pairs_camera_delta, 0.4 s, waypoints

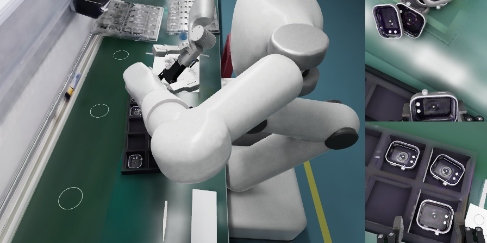R -86 -142 1082, -64 65 41, -40 -74 54, 60. L -41 11 938, 25 43 87, 54 68 -49, 52. Camera 818, 0 -64 -77

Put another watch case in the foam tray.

R: position x=+14 y=+4 z=-5 rotation rx=+3.5 ry=-19.9 rz=-15.9 grip=+1 | L: position x=-37 y=+62 z=-49 rotation rx=-5.9 ry=+3.1 rz=+21.9 grip=-14
